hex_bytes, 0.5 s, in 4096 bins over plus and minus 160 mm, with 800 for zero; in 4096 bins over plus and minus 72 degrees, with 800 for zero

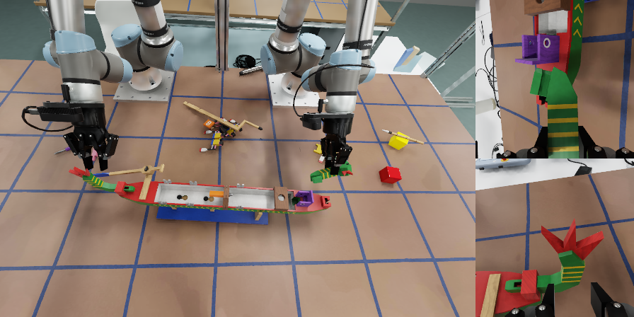R -361 516 257, 1 71 -70, -100 7 5, 37. L 323 529 275, 6 72 -69, -1 69 72, 29. Camera 706, 6 86 50, 100 -6 0

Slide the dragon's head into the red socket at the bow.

80080080080080080095E75563F91D9477EFAADFFF
